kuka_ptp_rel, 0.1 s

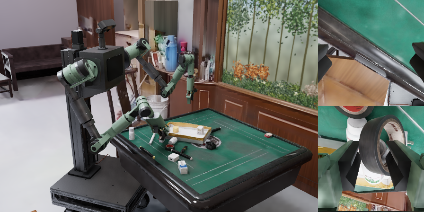R joints 120 -92 -81 -105 41 110 116, 398 -112 86, 17 58 -80, -98 -1 -22, 27. L joints 49 82 -89 -108 -31 141 -37, 421 437 107, 3 -4 -100, 2 -100 4, 75. Camera 936 -1678 866, -32 88 -34, 94 34 0

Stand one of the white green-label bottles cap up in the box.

R: PTP_REL {A1 1.03, A2 0.89, A3 -1.30, A4 -0.53, A5 0.41, A6 -0.70, A7 -3.74}
R: GRIP(23.2)
